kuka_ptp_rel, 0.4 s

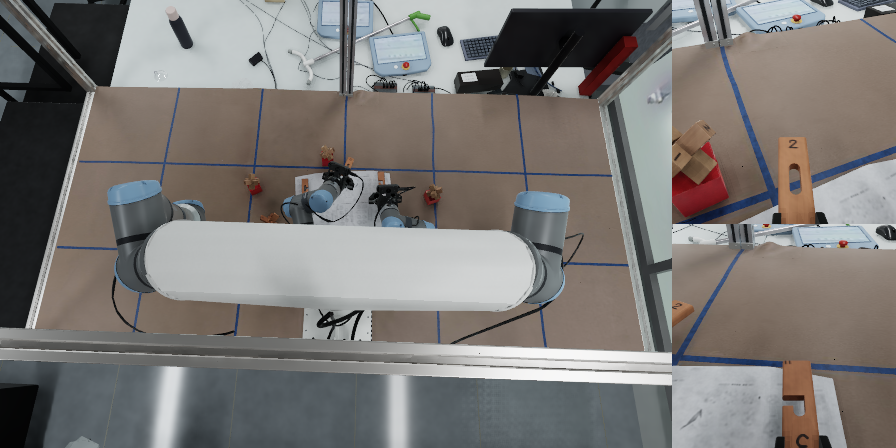R joints 16 -69 96 -61 54 72, 472 -174 55, 74 4 -68, 6 -100 1, 27. L joints -21 -133 -79 -129 -67 -52, 527 -6 89, 66 -26 -70, -37 -93 0, 27. Camera -181 -4 1635, 30 1 -95, 3 -100 -1

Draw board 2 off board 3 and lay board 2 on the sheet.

R: GRIP(0.0)
L: PTP_REL {A1 3.24, A2 1.28, A3 -3.10, A4 8.73, A5 4.61, A6 -11.35}
L: GRIP(0.4)
